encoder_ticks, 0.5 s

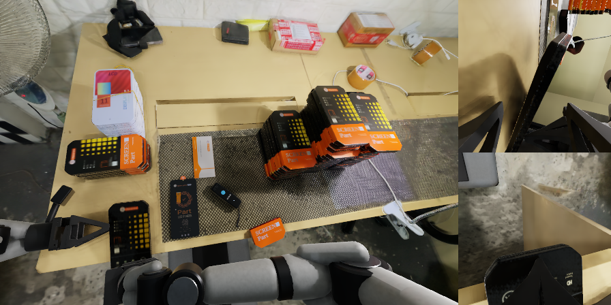R joints -15 11 -85 -101 -78 -4 -67, 168 219 14, 1 35 -94, -2 94 35, 0. L joints 4 64 -11 -88 50 61 -80, 283 280 37, 2 -94 -34, 1 -34 94, 59. Camera 264 40 583, 34 -17 -93, -12 -98 14
1876,2169,1081,903,1157,2004,1289,0,2088,2781,1924,1048,2621,2737,1139,59

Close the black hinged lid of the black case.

1876,2169,1081,903,1157,2004,1289,0,2070,2754,1907,1045,2606,2747,1152,60
